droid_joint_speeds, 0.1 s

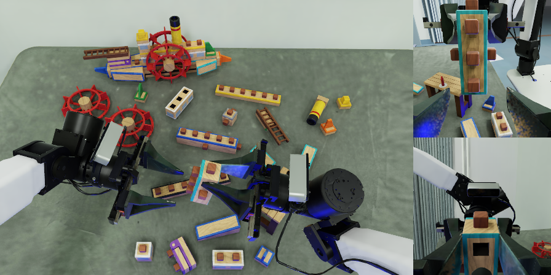R joints 29 84 30 72 -51 13, 253 -15 262, 16 97 18, 99 -17 0, 31. L joints -17 89 59 -27 78 59, 259 49 208, -18 -97 -17, -98 18 0, 56. Camera 5 -8 708, 58 0 -81, 1 -100 0

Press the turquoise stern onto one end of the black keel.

[0.00, 0.00, 0.00, 0.00, 0.00, 0.00, 1.00, -0.17, -0.05, -0.16, 0.58, -0.14, -0.48, 0.35]
